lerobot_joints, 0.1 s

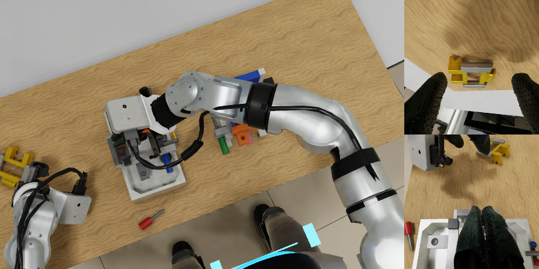R joints -89 -19 79 37 71 23 39, 328 126 151, 4 79 -61, 100 -6 -1, 0. L joints -32 81 -27 -4 40 -16 -64, 327 297 88, 53 16 -83, -69 66 -31, 64. Camera 85 78 951, 24 -10 -97, -38 -92 0
{"right_j1.pos": -89.2, "right_j2.pos": -18.7, "right_j3.pos": 79.3, "right_j4.pos": 37.0, "right_j5.pos": 71.2, "right_j6.pos": 23.4, "right_j7.pos": 38.7, "right_grip.pos": 0, "left_j1.pos": -32.3, "left_j2.pos": 81.3, "left_j3.pos": -27.1, "left_j4.pos": -3.5, "left_j5.pos": 39.8, "left_j6.pos": -15.8, "left_j7.pos": -63.6, "left_grip.pos": 87}

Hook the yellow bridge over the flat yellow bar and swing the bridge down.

{"right_j1.pos": -89.2, "right_j2.pos": -18.7, "right_j3.pos": 79.3, "right_j4.pos": 37.0, "right_j5.pos": 71.2, "right_j6.pos": 23.4, "right_j7.pos": 38.7, "right_grip.pos": 0, "left_j1.pos": -32.4, "left_j2.pos": 80.3, "left_j3.pos": -27.6, "left_j4.pos": -2.4, "left_j5.pos": 41.1, "left_j6.pos": -15.5, "left_j7.pos": -62.6, "left_grip.pos": 88}
